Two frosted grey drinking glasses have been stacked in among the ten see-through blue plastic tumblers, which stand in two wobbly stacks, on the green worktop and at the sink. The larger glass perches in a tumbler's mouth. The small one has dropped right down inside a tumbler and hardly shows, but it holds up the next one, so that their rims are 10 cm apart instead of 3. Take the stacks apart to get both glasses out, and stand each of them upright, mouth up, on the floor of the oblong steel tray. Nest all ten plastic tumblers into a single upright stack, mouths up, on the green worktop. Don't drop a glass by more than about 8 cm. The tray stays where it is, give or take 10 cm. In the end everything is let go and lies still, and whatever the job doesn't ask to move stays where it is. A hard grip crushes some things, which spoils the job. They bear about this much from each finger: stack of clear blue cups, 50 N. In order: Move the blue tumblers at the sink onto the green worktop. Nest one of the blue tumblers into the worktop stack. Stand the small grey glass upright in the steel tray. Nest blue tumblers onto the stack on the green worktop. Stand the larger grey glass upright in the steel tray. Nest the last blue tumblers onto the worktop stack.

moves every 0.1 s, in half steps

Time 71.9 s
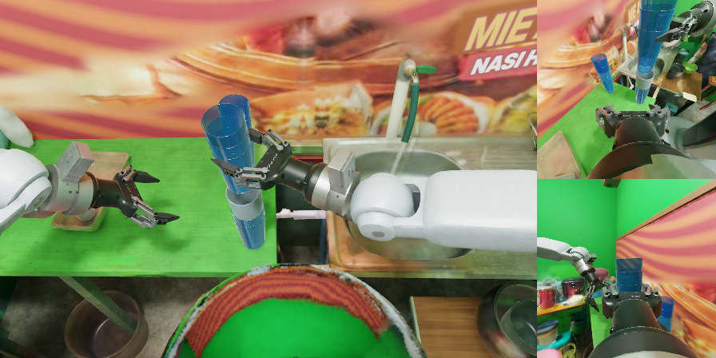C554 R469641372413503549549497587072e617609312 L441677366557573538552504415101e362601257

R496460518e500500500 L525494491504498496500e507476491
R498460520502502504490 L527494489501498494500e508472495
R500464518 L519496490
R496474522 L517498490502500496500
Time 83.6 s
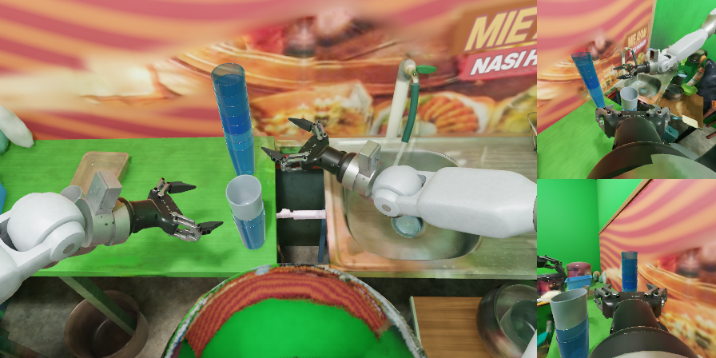C554 R491673406418501557557501582100e614623317 L463671358566557549560501420101e364597252

R522518482
R520516480
R520516480500498500500e520516482
R518516480e520518482
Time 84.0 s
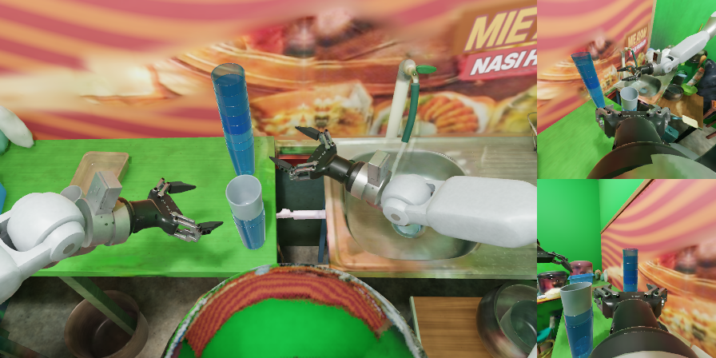C554 R495677402417502556556501583100e617625314 L463671358566557549560501420101e364597252

R521514484
R513508487
R512510483500498502500
R512514479
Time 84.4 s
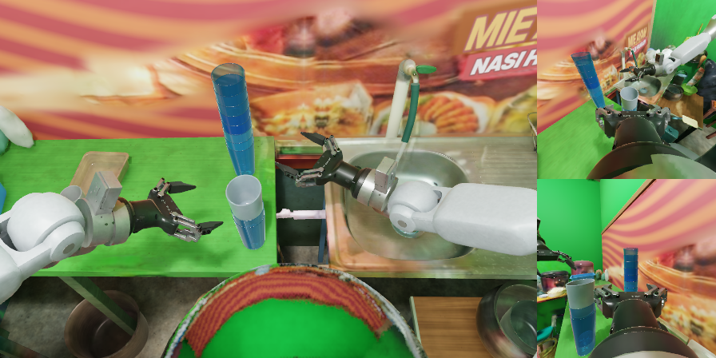C554 R498678399417501556556501583100e619626312 L463671358566557549560501420101e364597252

R516520476
R514518477
R514516477498498500500
R514516477
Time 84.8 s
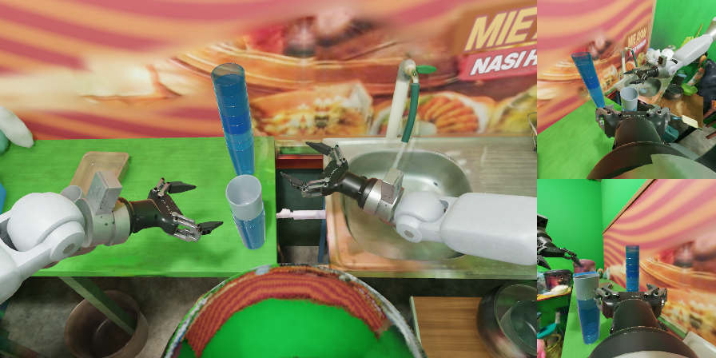C554 R501682395417501555555501583100e622627310 L463671358566557549560501420101e364597252

R516516476
R510514481
R506512481500498500500
R504512478
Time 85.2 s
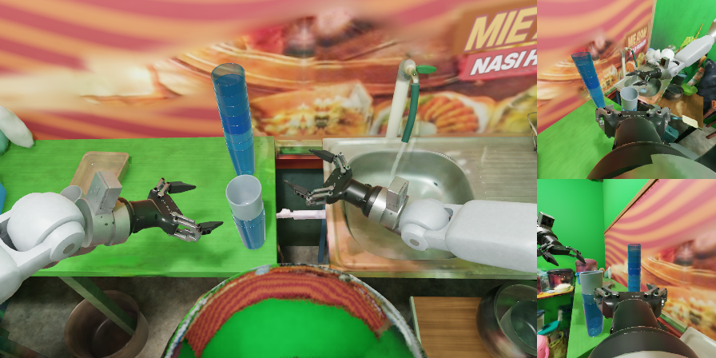C554 R502684391416501554554501584100e623628308 L463671358566557549560501420101e364597252

R505516473
R503516472500498502500
R503514472
R505516471
